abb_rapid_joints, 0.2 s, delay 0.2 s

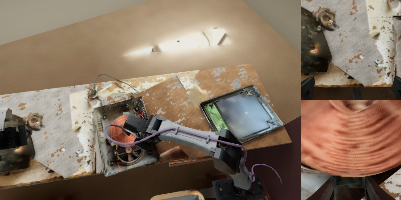R joints 58 125 106 -60 1 6, 249 -3 94, 12 16 -98, 79 -62 -1, 32. L joints 13 75 91 -79 6 11, 274 445 298, 45 -1 -89, 1 -100 2, 90. Camera 5 -1 951, 46 -7 -88, -14 -99 0
T_ROB_R: MoveAbsJ [58.2,124.9,106.0,-60.0,0.9,6.2], vmax, fine, tool0;
T_ROB_R: g_MoveTo 32.0;
T_ROB_L: MoveAbsJ [12.9,75.0,90.5,-79.5,6.2,10.5], vmax, fine, tool0;
T_ROB_L: g_MoveTo 89.6;

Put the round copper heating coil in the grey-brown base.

T_ROB_R: MoveAbsJ [58.9,127.8,105.3,-56.3,1.0,6.3], vmax, fine, tool0;
T_ROB_R: g_MoveTo 0.0;
